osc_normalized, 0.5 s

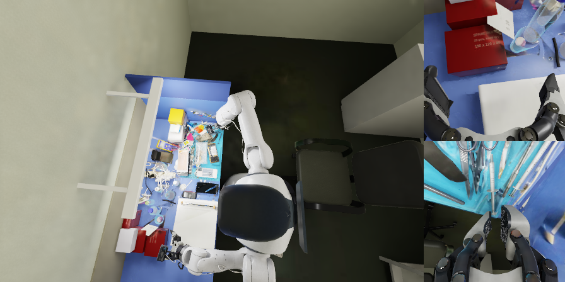R 201 -573 40, 8 -11 -99, 46 -88 14, 12. L 456 244 191, 80 -11 -59, -15 -99 -2, 121. Camera 212 -44 1329, 3 -30 -95, -100 -9 -1

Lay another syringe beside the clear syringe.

[-0.002, 0.002, -0.137, 0.025, 0.047, 0.000, 0.79, 0.000, 0.000, 0.000, 0.000, 0.000, 0.000, -1.00]
